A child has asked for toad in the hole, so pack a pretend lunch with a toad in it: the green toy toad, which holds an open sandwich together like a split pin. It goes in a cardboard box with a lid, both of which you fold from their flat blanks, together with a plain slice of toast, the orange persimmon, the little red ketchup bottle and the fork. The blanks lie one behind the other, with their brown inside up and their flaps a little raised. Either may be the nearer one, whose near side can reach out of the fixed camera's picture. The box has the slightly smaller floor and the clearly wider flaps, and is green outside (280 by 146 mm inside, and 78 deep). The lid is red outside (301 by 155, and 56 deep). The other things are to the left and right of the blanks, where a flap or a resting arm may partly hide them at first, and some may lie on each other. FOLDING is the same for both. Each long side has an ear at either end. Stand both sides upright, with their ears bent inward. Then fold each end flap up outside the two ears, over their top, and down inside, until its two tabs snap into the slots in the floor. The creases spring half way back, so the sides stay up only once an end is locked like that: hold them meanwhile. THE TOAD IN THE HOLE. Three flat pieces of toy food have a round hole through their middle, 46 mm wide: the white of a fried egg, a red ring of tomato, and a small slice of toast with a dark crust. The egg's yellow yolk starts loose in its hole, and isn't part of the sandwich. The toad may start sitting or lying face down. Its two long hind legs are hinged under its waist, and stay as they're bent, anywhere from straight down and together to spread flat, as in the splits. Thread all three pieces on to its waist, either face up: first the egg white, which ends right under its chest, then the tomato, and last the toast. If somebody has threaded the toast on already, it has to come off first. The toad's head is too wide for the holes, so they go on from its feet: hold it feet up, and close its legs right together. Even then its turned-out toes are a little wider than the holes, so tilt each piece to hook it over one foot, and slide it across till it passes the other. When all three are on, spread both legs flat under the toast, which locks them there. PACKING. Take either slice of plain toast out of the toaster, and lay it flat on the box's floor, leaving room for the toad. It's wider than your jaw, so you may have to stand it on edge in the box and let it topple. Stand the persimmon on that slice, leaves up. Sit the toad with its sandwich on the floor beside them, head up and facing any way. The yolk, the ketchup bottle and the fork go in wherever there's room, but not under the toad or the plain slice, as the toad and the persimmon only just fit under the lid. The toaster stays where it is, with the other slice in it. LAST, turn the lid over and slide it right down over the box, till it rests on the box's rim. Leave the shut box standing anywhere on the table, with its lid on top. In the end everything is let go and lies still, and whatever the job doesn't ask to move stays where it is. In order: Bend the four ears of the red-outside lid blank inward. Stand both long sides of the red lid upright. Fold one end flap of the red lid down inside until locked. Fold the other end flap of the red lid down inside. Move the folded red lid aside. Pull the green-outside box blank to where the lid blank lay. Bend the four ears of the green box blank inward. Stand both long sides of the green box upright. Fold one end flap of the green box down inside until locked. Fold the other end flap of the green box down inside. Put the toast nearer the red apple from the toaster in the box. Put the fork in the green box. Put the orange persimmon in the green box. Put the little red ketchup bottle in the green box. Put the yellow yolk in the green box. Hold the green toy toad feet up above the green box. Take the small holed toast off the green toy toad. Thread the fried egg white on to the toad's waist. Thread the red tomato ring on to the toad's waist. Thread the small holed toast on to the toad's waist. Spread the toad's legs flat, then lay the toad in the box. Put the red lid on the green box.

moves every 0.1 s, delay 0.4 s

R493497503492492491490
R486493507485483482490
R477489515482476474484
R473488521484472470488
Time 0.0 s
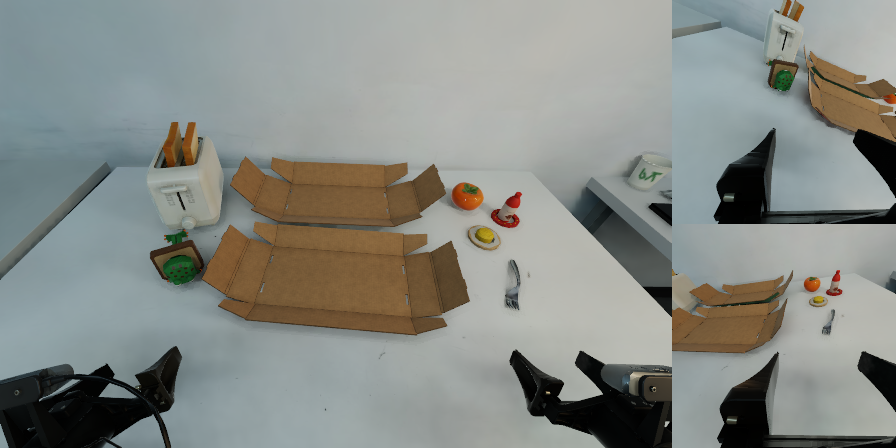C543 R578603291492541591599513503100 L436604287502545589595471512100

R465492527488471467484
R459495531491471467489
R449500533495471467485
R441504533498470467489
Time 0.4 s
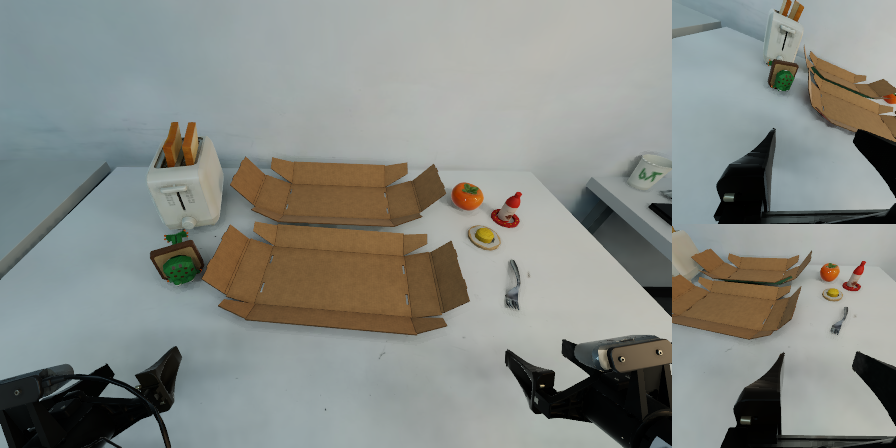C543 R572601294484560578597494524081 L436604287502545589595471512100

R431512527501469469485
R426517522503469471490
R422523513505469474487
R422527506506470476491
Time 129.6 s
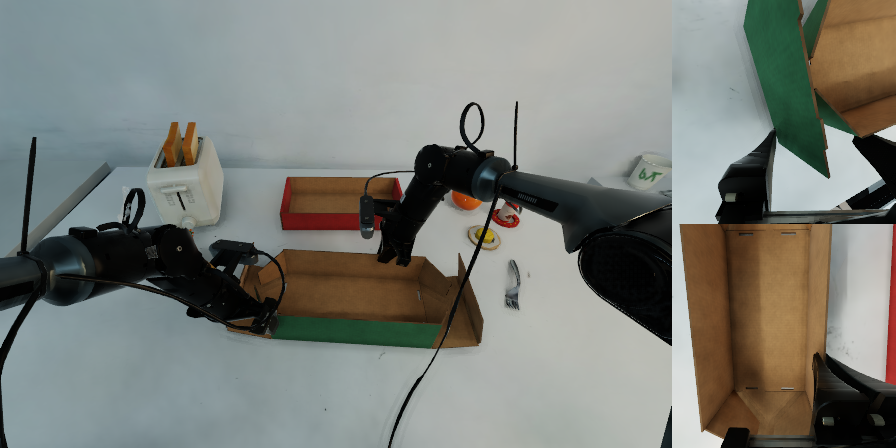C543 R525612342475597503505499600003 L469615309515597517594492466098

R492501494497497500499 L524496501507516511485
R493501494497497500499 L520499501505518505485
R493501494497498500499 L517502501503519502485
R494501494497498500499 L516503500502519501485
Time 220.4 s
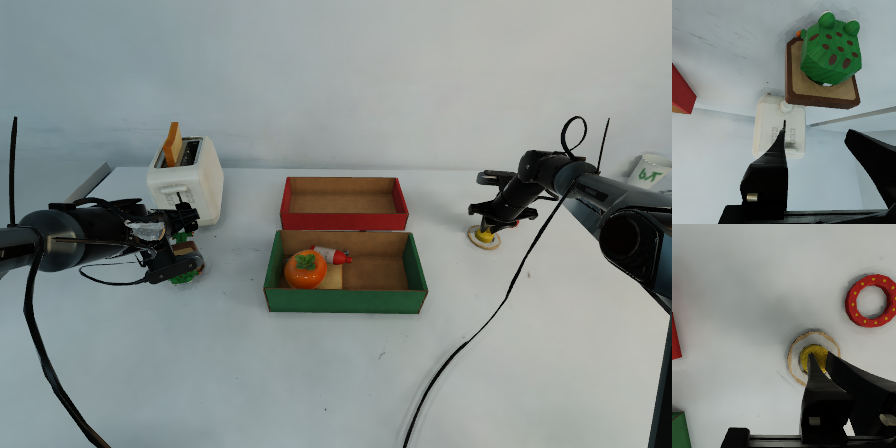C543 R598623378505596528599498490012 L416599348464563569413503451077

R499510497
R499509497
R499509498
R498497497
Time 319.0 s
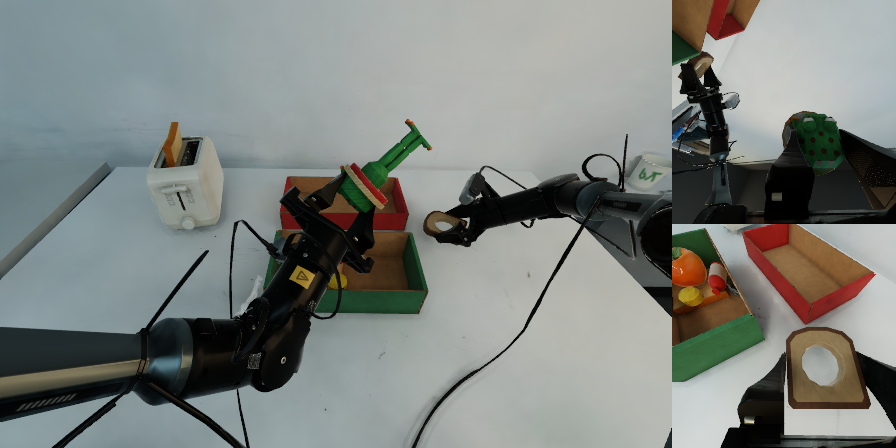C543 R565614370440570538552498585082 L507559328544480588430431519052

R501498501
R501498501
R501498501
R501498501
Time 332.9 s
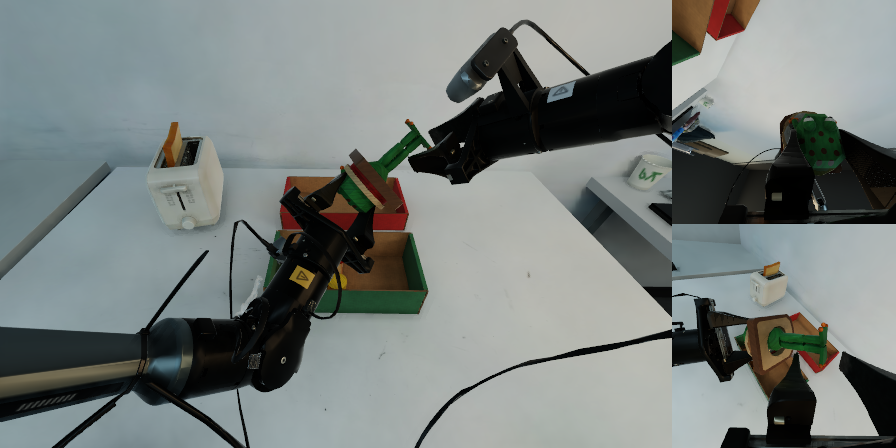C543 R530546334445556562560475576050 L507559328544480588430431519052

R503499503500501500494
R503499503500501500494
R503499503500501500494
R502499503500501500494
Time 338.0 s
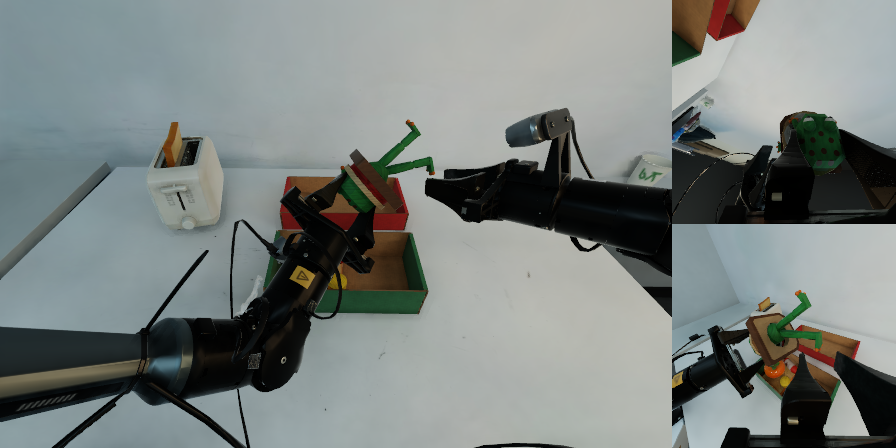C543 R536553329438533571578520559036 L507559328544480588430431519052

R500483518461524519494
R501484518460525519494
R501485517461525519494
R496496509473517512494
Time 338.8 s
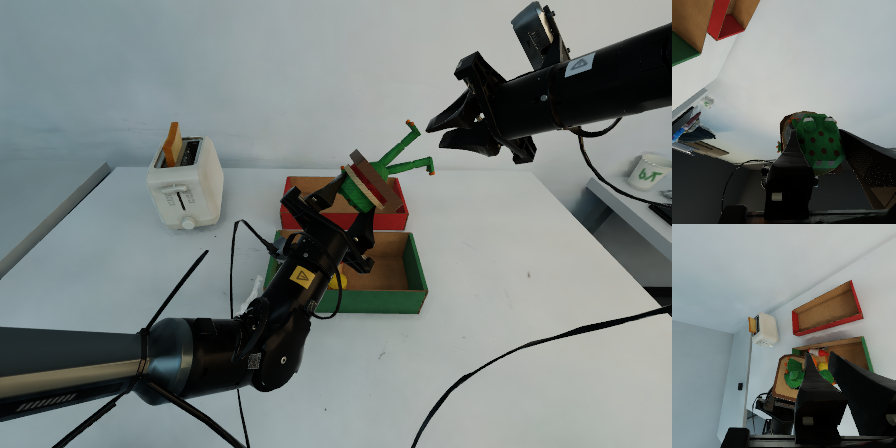C543 R534541339450561561571569489021 L507559328544480588430431519052

R483513497500501500495
R483513495 L502499498
R482513493497498499500 L503498497
R480512492495497499507 L504497497
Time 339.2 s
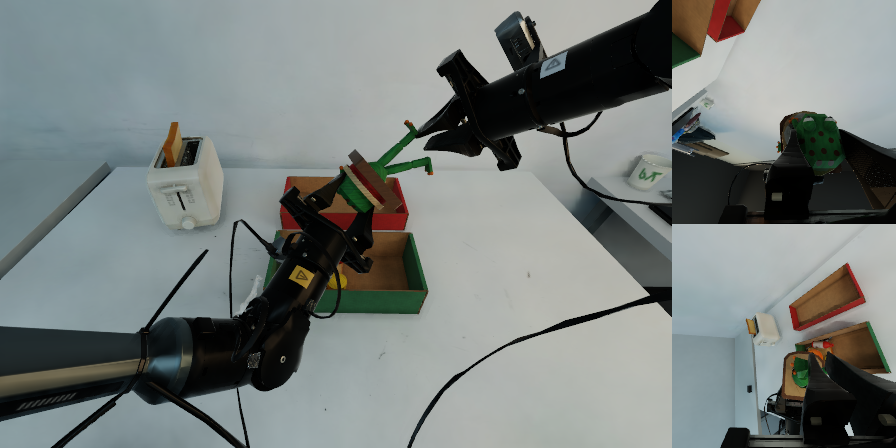C543 R530543338451562562569570484013 L507559328543480588430431519052

R478512492495497499507 L504497497
R478515490494496499515 L504497497
R479519489493496498511 L504496498
R481524489493496497520 L503495499
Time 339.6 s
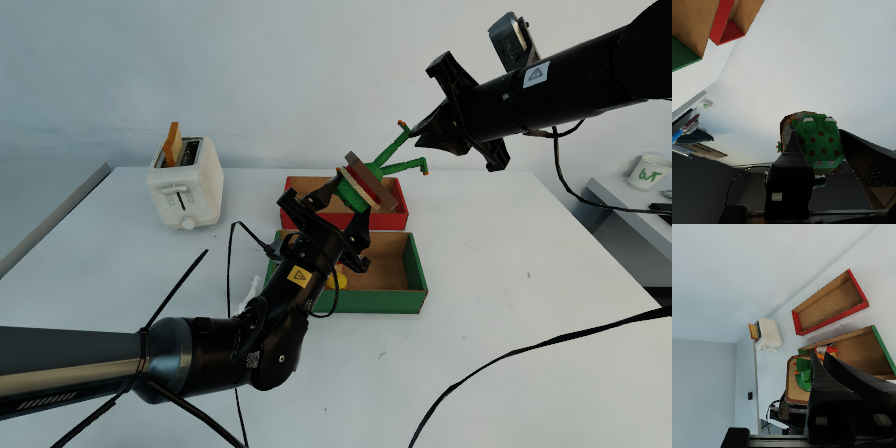C543 R528542339453559565569571485012 L506560329542481589430432519052

R488520495495499498515 L502497499
R491515498498500499521 L502500499
R491514499498500499514
R490514499499500499518
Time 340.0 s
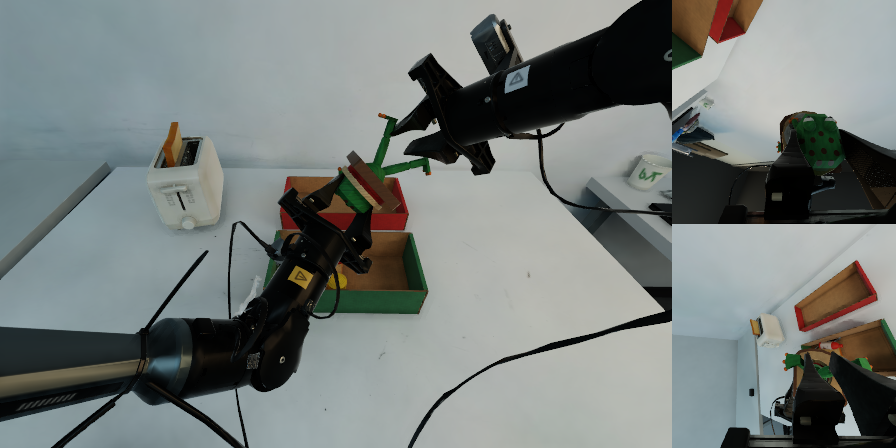C543 R522545336451562561569571485032 L507559328543480588429432519052

R490514498499500499512
R489514498499500499517
R490514499499500499511
R492512499498500499515
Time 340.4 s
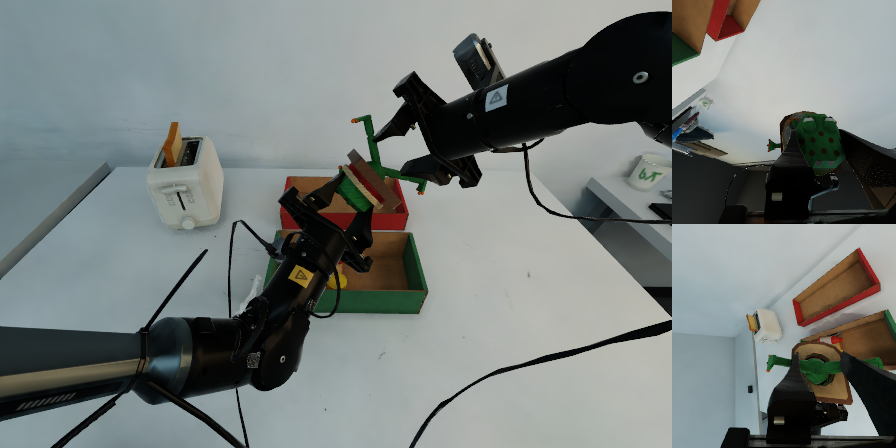C543 R519548335451562561569570484057 L507559328543480588429432519052

R494511500498500499510
R495510500498500499518
R496510500498500499513
R496511499498500499507
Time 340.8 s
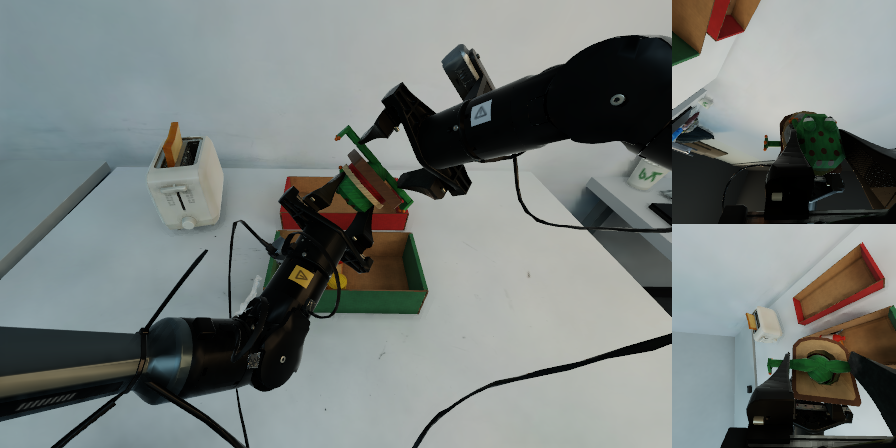C543 R517549334451562561569570485078 L507559328543480588430431519052

R496511499497500499500
R496511499497499499500
R496511499497499499500
R509499503497499498496
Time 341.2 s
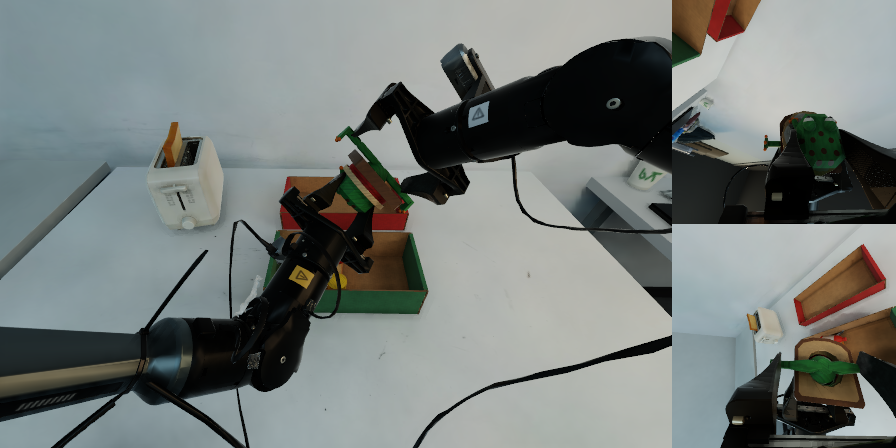C543 R517549334451561562569571485095 L507559328543480588430431519052

R522488506497499498500
R530476496498499498495
R536466486 L498502501
R525473486 L497503501
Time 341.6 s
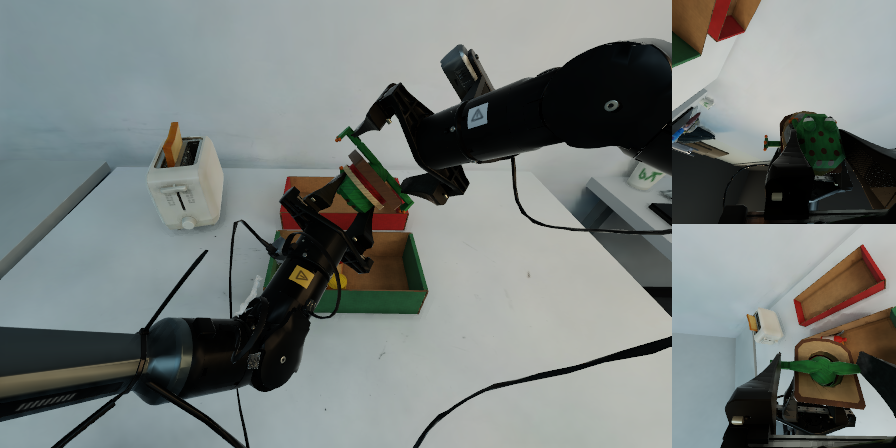C543 R518549334451562561569570484093 L507559328544480588430431519052

R515482491 L497503501
R507492498 L497503501
R505497501 L497503501
R505496501 L497503501
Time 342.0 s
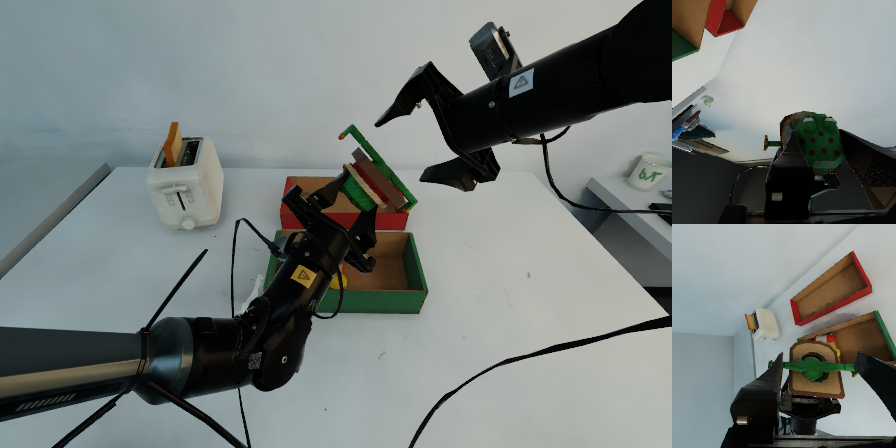C543 R526541331451564559570569484090 L508558328544479587430431519052

R504496501 L497503501
R504496501 L497503501
R504496501 L498503501
R504496501 L498502501
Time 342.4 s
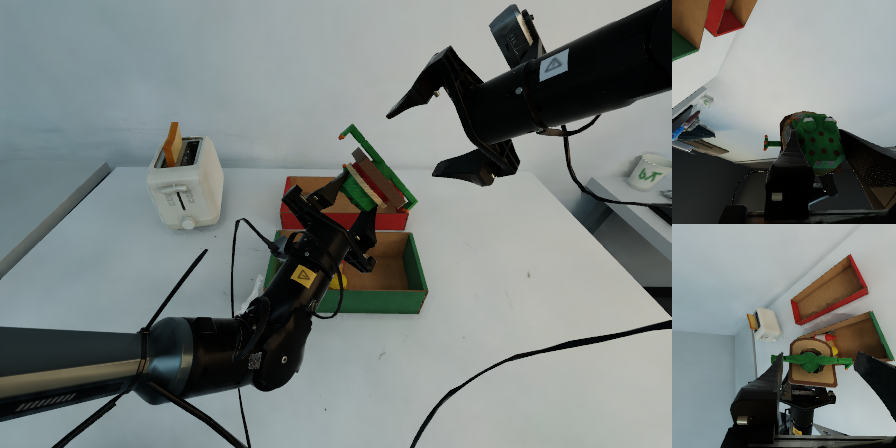C543 R526541331451564559570569484090 L508558328544479587430431519052

R504496501 L498501501
R504496501 L498501501
R503497501
R502498500
R501498500
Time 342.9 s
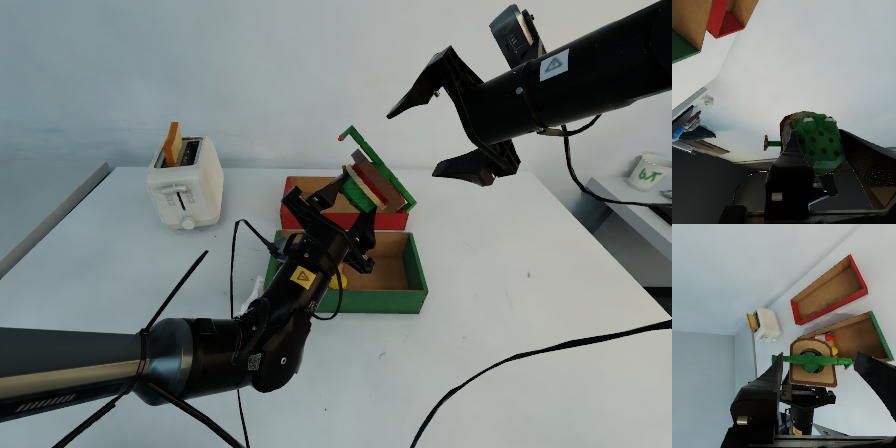C543 R527541331451564559570569484090 L508559327544479587430431519052

R501498500
hold
hold
hold
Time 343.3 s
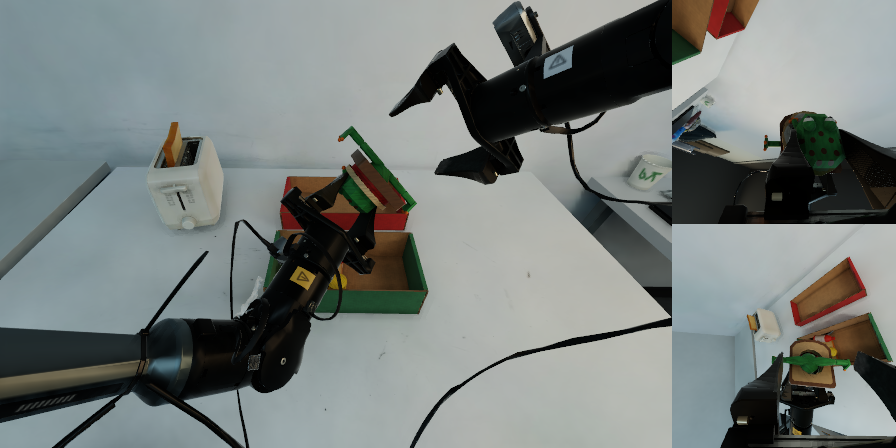C543 R528540331451563560570570483090 L508559328544480587430431519052

hold
R513497495499505512500
R526496489498510523500
R535495487498514532500
R536494487499515535500
R530502494502509517500 L516505506502503515490
R523511501505503499500 L532511511504505530490
R520519505507498485500 L543516513506508542490
R521523505507497480500 L549520512508511547490
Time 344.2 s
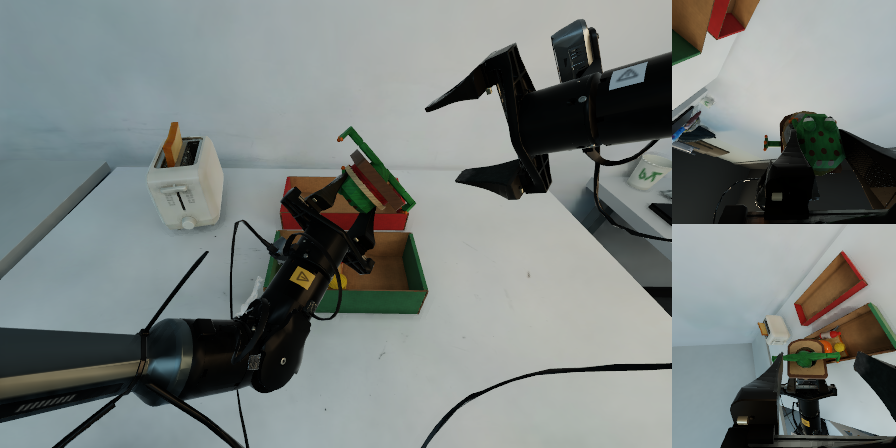C543 R539539326442549566542587473090 L508559328544480587431430519052

R522524504506496478500 L546523510510513547490
R522525503506496477500 L542524509511514547490
R523526501504495476500 L536523508513515546490
R523527500503495476500 L532523507514515546490
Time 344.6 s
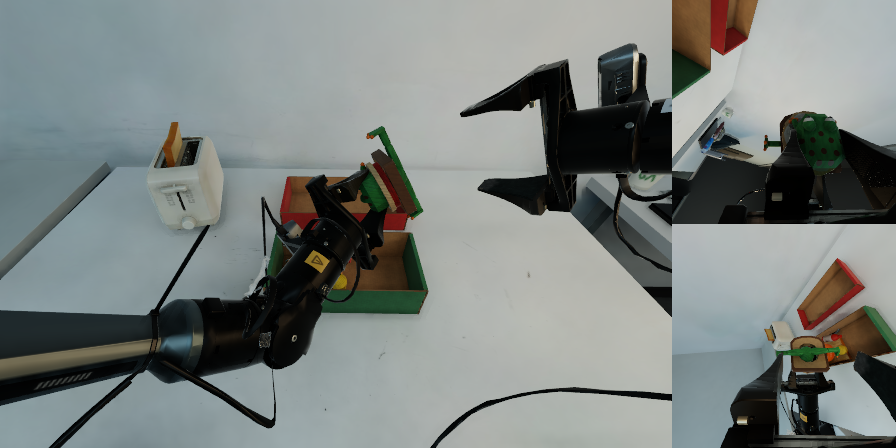C543 R546543327447550569552583480090 L519562332556495583465408518052

R524527499503494476500 L526523506515517545490
R524527498502494476500 L522523506515518545490
R524526498502493476500 L516522506515518542490
R524525497501493477500 L513521505515517539490
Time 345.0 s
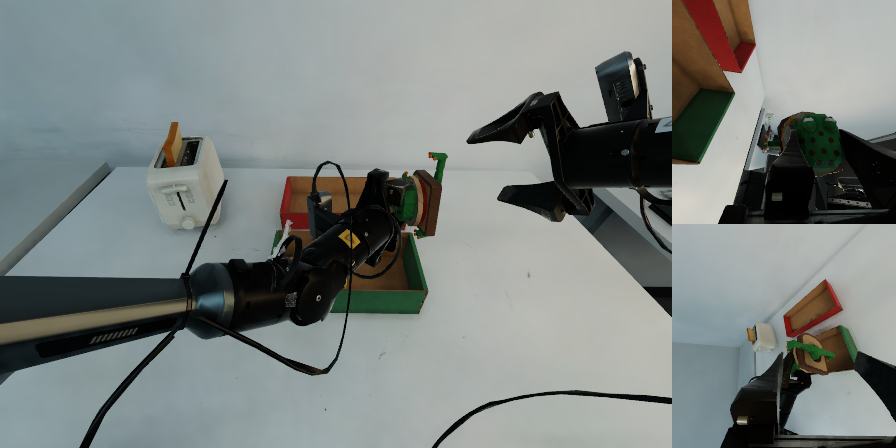C543 R552549327455556569569571487090 L529567334566513574508401510052

R525525496501493477500 L508522505516520541490
R525525495500492477500 L505523506517522544490
R525524495499492477500 L499523507517524544490
R525524494498491477500 L495523507516524543490
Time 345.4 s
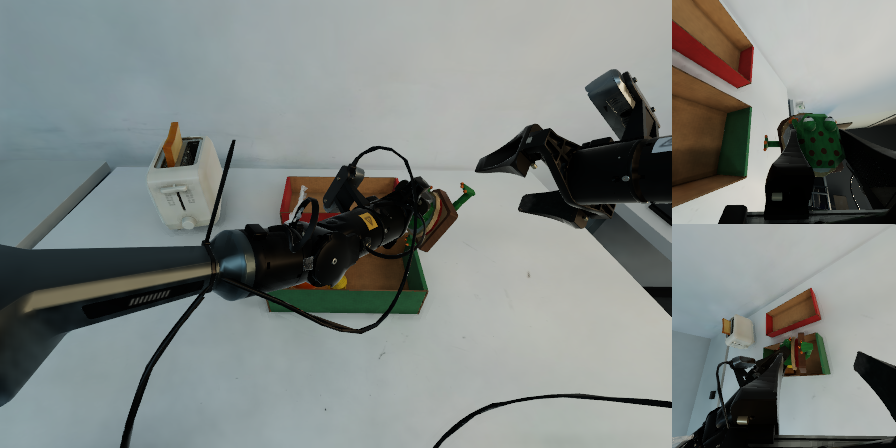C543 R560556327467564569587549496090 L535574336569535564554417486052

R525524493498491477500 L490522506514525541490
R526524492498491477500 L486521506512525540490
R526523491497491477500 L481520506512526540490
R526522491496491477500 L477519506512527540490
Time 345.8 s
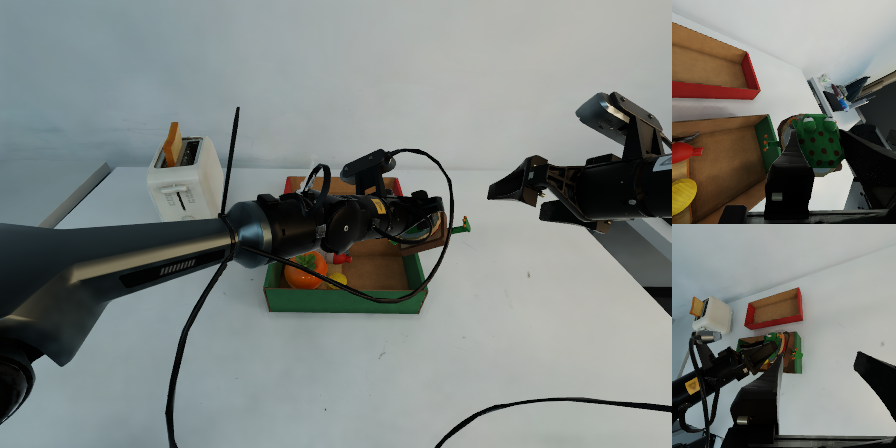C543 R566561326475570567595530504090 L535579338565552555576449459052

R518516493497493485500 L483525504508519528490
R510511496497496492500 L490532502503510516490
R504507498498499497500 L496526501500504507490
R501505498 L498518500499501503490
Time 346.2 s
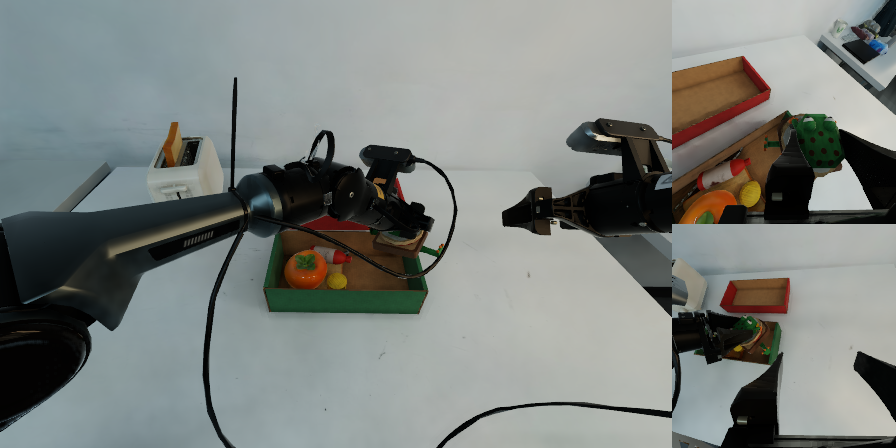C543 R574567324486575564599506514090 L531585340553570547574488434052

R501505499 L500509500
R501505499 L500504500
R501505499 L500503500
R501505499 L500503500
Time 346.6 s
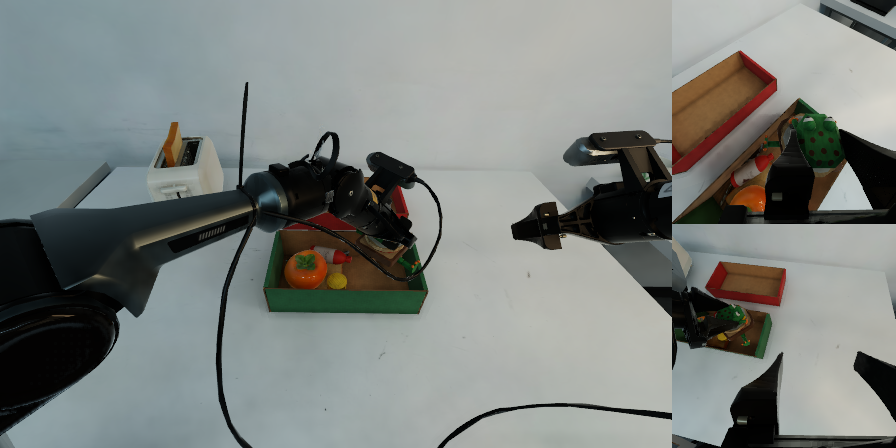C543 R576569323489577563598499518090 L527592341548576544569499427052

R501505499 L500503500
R501505499 L500503500
R501505499 L500503500
R500504499 L500503500
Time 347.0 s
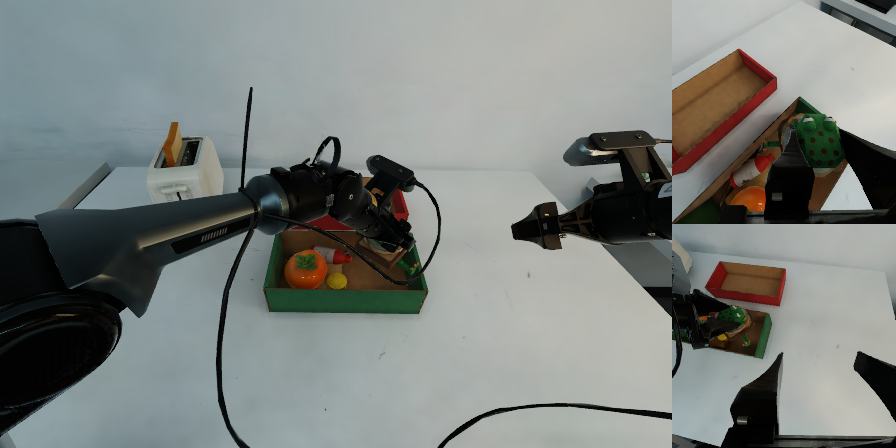C543 R576569323489577563598499518090 L527592341548576545569499427052

R500503499 L500503500
L500502500
hold
hold
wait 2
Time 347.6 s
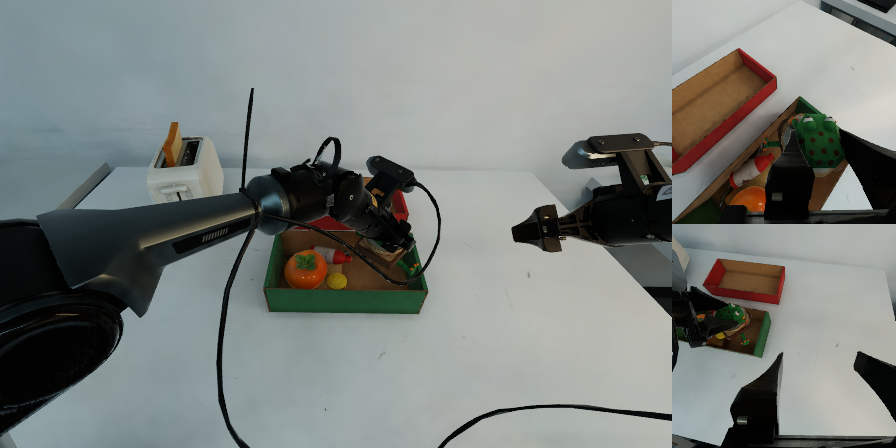C543 R576570322490578562598499518089 L527593341548576544569499427052

L499509500
L498517500
L498531500
L499538500
L500536500
L501530500
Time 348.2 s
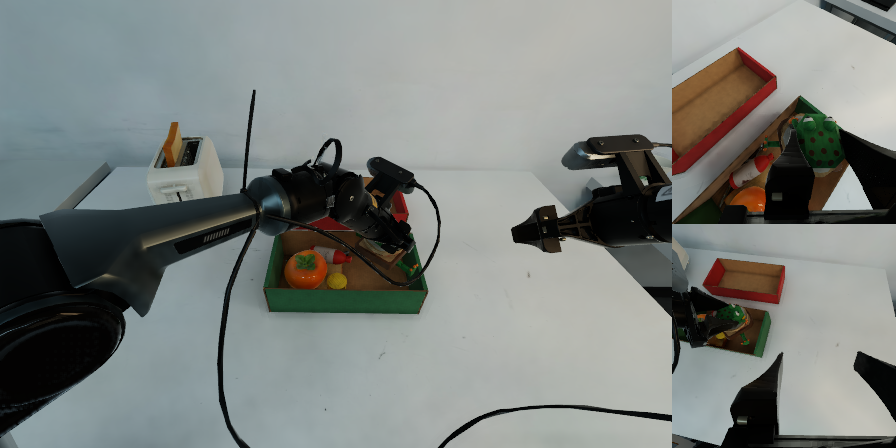C543 R576570322490578562598499517089 L527594341547576544568500427052

L501523501
L501518501
L501515501
L500511501
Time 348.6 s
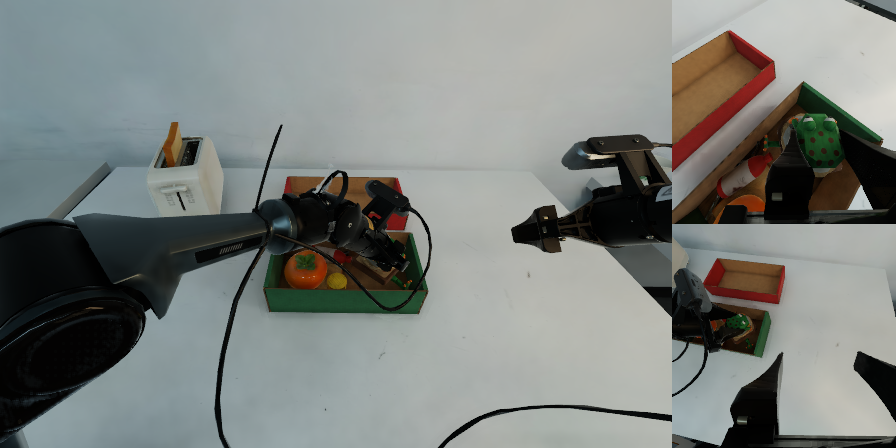C543 R576570322490578562598499517089 L527606340547577543567501426052

L500510500
L499510500
L499510500
L499509500
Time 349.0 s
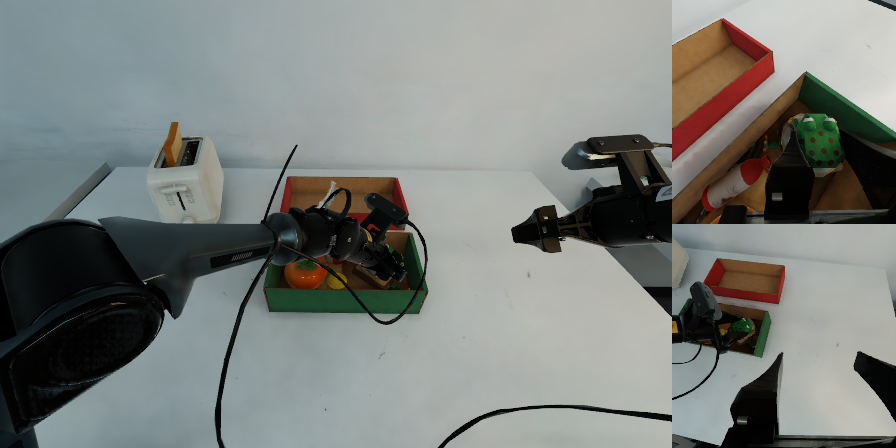C543 R576570322490578562598499517089 L527611340547577544567501426052

L499508500
L499508500
L499506500
L499504500
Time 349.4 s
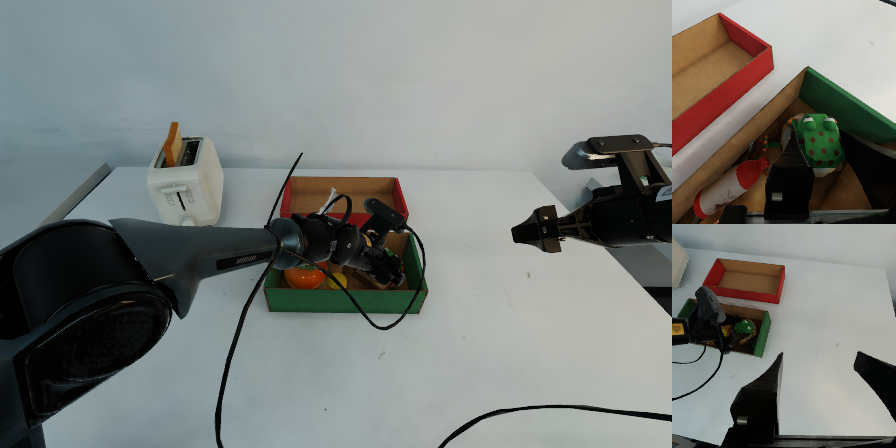C543 R576570322490578562598499517089 L527614340547576544567501426052

L499502500
L499502500
L499502500
L499502500
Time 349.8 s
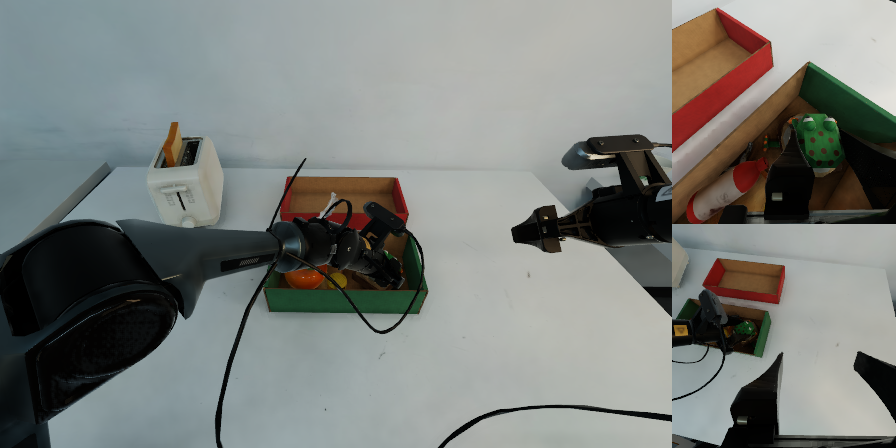C543 R576570322490578562598499517089 L528615340548576544567501426052

L499502500
L499502500
L499502500
hold
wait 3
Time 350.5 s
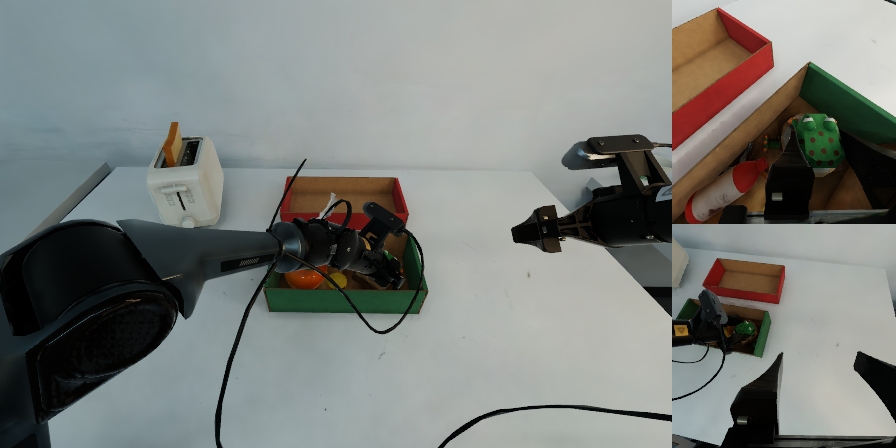C543 R576570322490578562598499517089 L527615340548576544568500427052

L499501500500500501515
L500501500500500501515
L500501500500500501512
hold
hold
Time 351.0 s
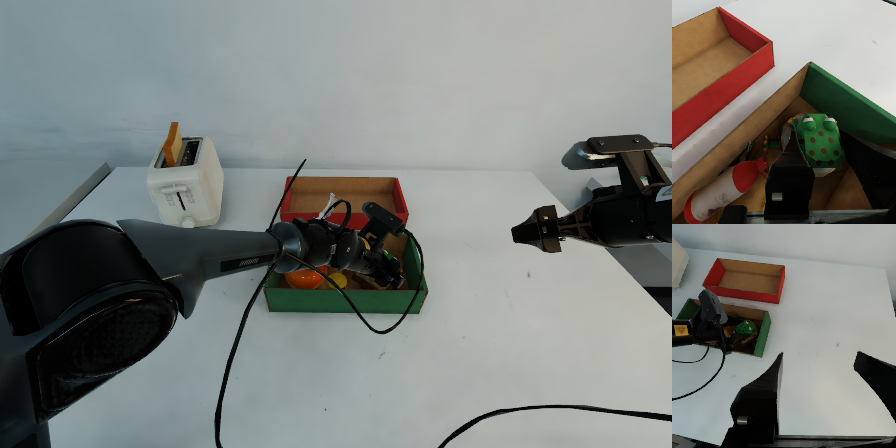C543 R576570322490578562598499517089 L527615340548576544568500427053

hold
L500489499
L499476499
L499462499
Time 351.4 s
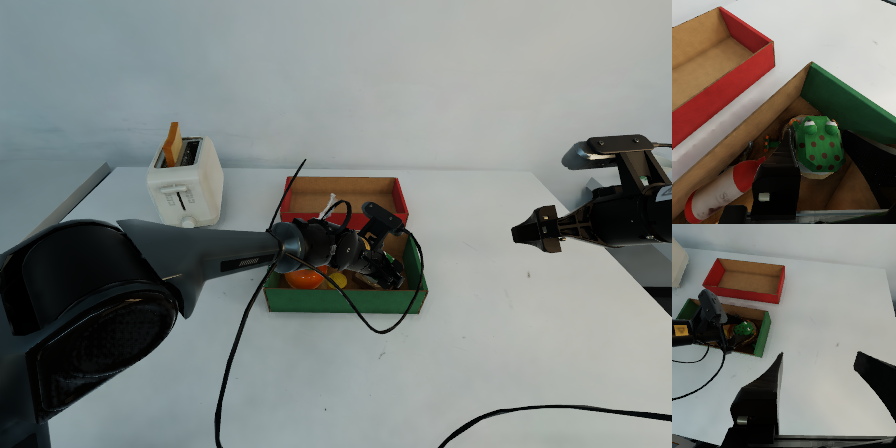C543 R576570322490578562598499517089 L527615341548576544569500427065

L499450498
L488461524500493499500
L475477550499486500500
L462491568498479500494
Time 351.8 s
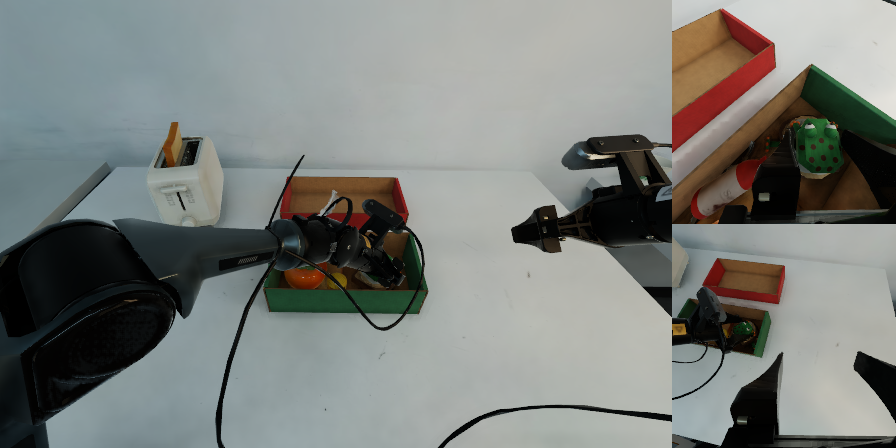C543 R576570322490578562598499517089 L527609341547576544569500427065

L453502572497477501494
L448506568497476501491
L446505564497476501494
L441503560498476501492
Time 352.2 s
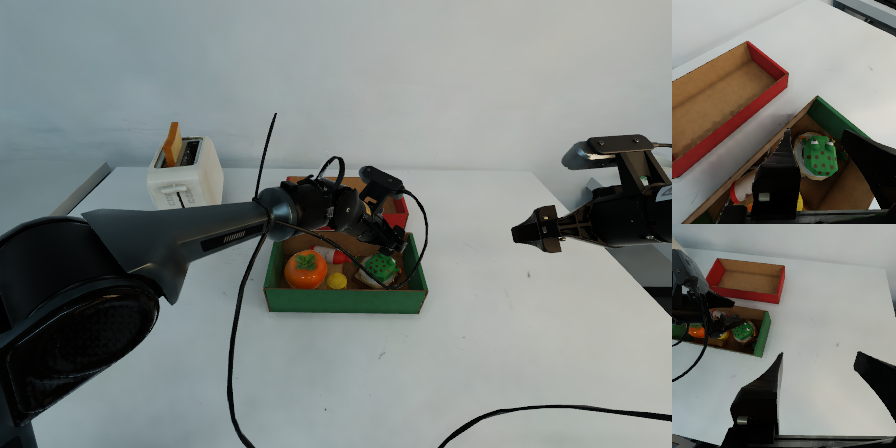C543 R576570322490578562598499517089 L523600354543575551577499436063

L437502557499476501495
L432503552499475501493
L429503548500474500495
L425504542500474500492
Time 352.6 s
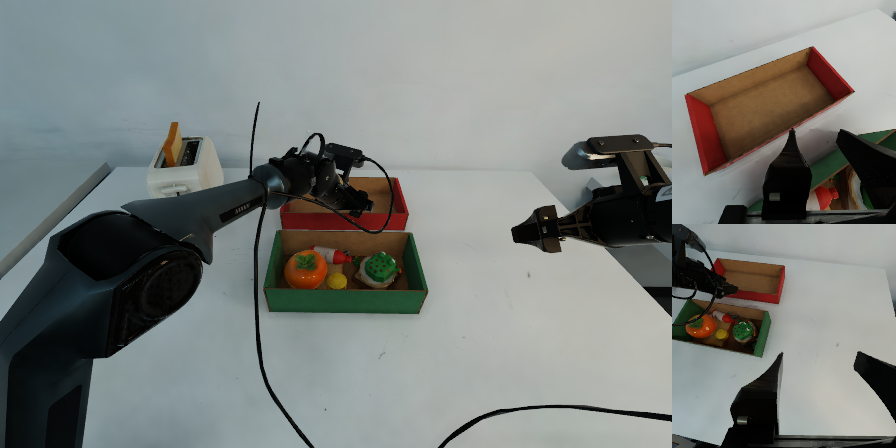C543 R576570322490578562598499517089 L505601377528576559591498459052

L423503539501474500494
L447502524500482500500
L473501510499491501500
L492500500499497501500
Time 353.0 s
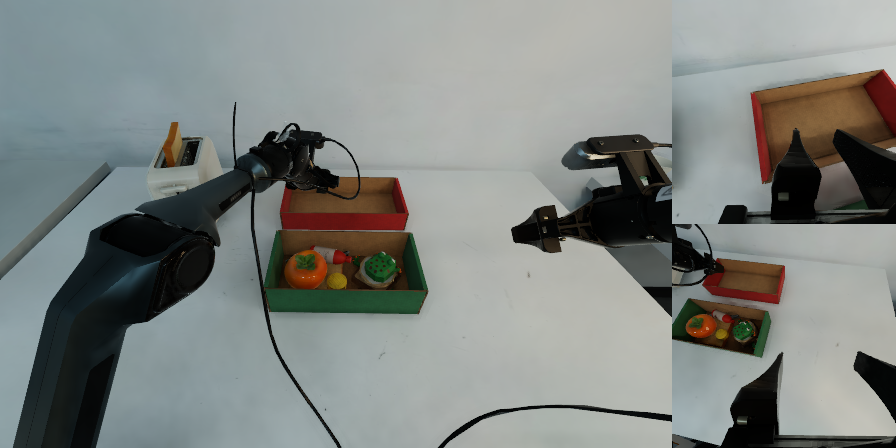C543 R576570322490578562598499517089 L480603397508575566600498490041

L503499497
L503499497
L503499497
L503499497
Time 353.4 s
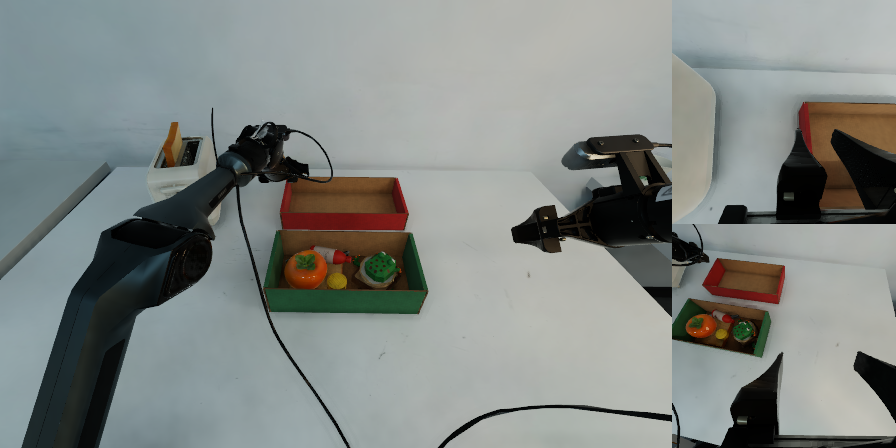C543 R576570322490578562598499517089 L468603402499574567600498503040

L503499497
L503499497
L503499497
L502499497
L501500498
hold
L499498499
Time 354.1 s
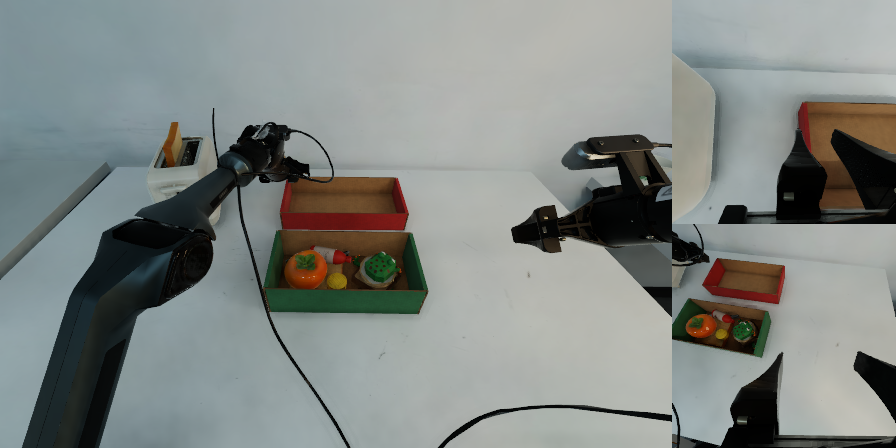C543 R576570322490578562598499517089 L469603401499574567600499503040

L499498499
L499498499
L499498499
L499498499
L499498499
L499497500
L499497500
L499504501
L500511502
L500519502
L501524502
L501530503
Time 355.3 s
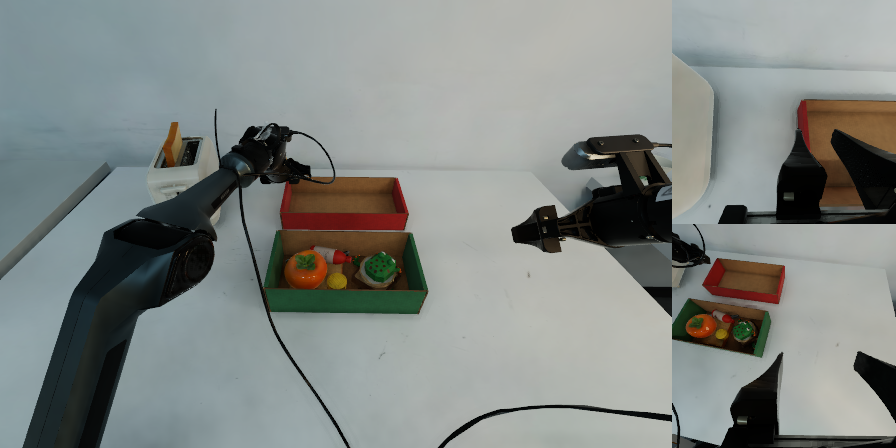C543 R576570322490578562598499517089 L469604401499575566600499503040

L501533503
L501531503
L501528503
L501520503
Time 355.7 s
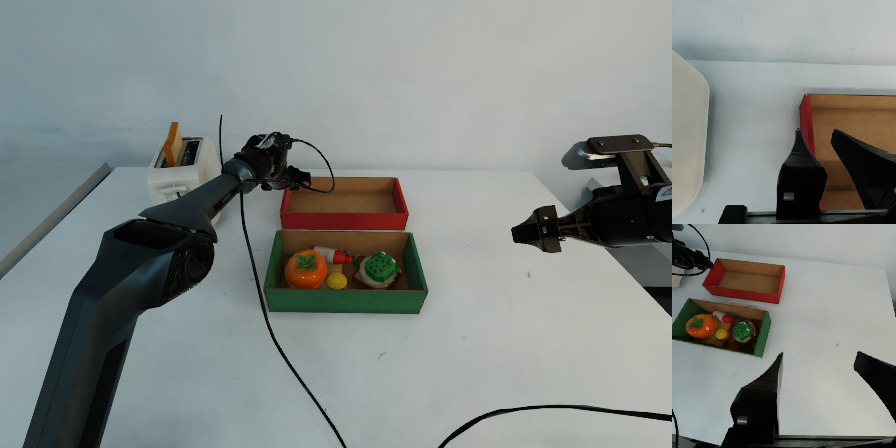C543 R576570322490578562598499517089 L469612401499575566600499503040

L501514502
L501508502500501500460
L501505502500501500460
L501503502500501500476
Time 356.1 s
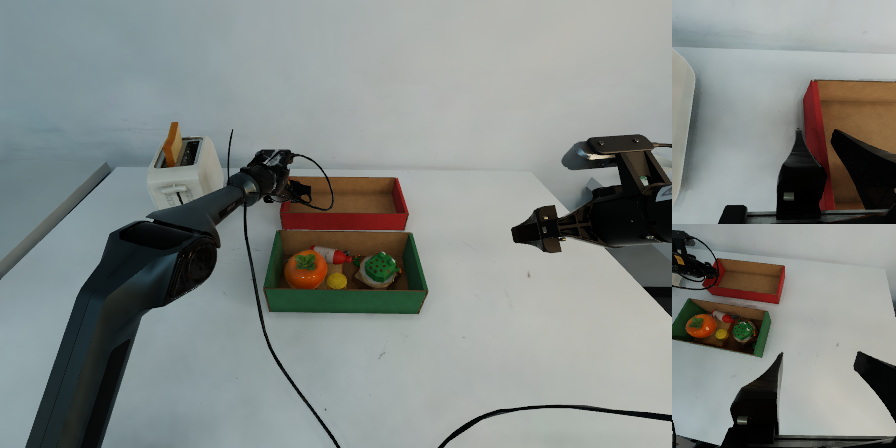C543 R576570322490578562598499517089 L469619401498575566600499503040

L501502502500501499492
L501502502500501499492
L501502502501501499492
L500487501501501496492
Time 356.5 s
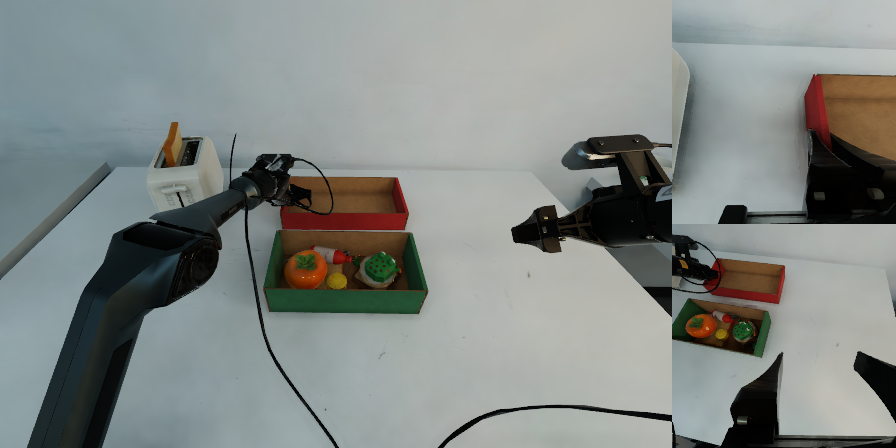C543 R576570322490578562598499517089 L469621401498575566600499503008

L500472501501501492492
L500474501501500492492
L499478502501499494492
L498485504502499496492
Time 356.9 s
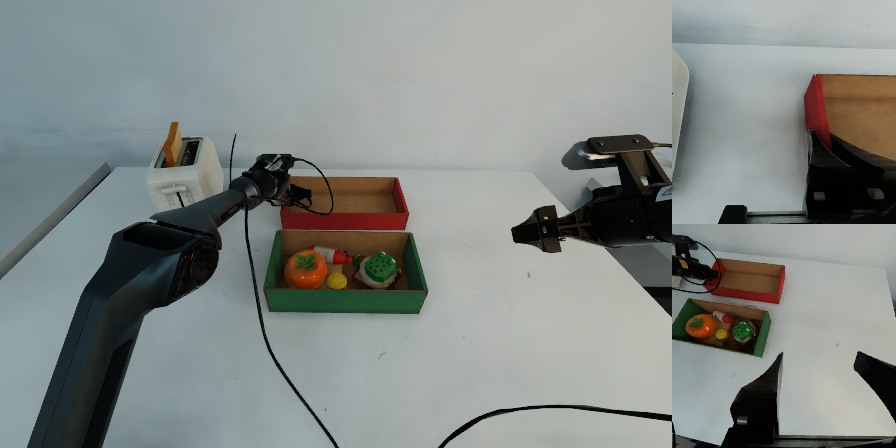C543 R576570322490578562598499517089 L469621401499575566600499502008

L498490503501499497492
L499491503
L498490503502499498492
L498490504502499498492
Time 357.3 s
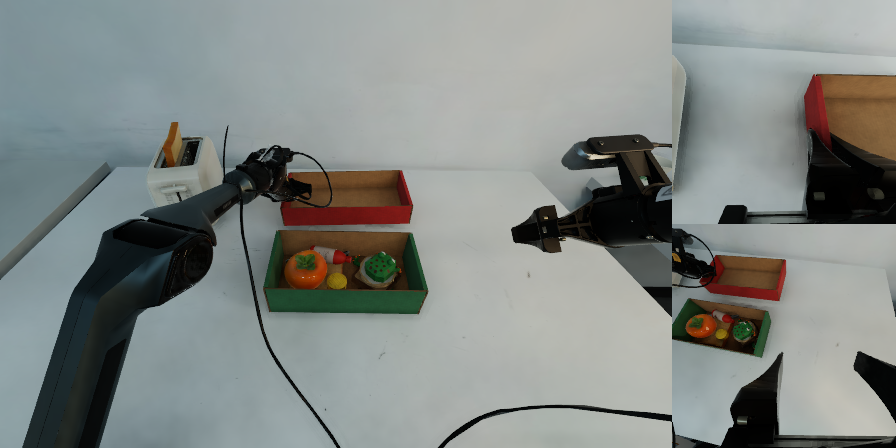C543 R576570322490578562598499517089 L470616400503576565600495501008

L498491504502499498492
L498491504502499498492
L498491504502499498492
L498491504
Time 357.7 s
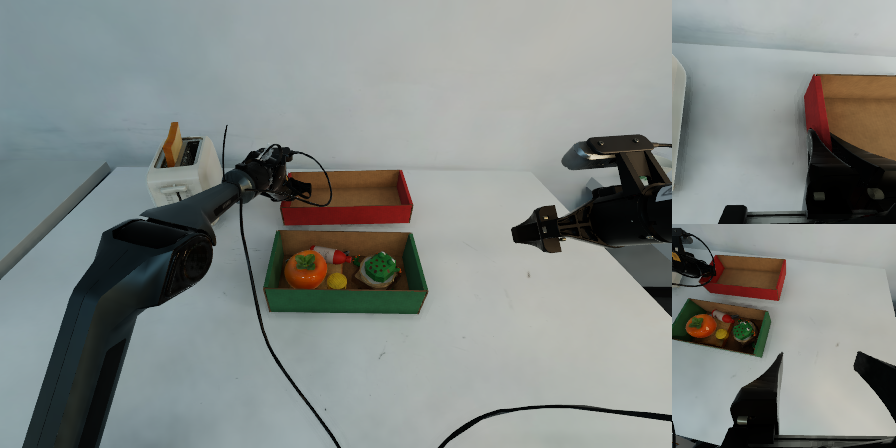C543 R576570322490578562598499517089 L470616400504576565600494501008

L498491504502499498492
L499492503
L499494502
L499494502
L499494502
L499494502
L499494502
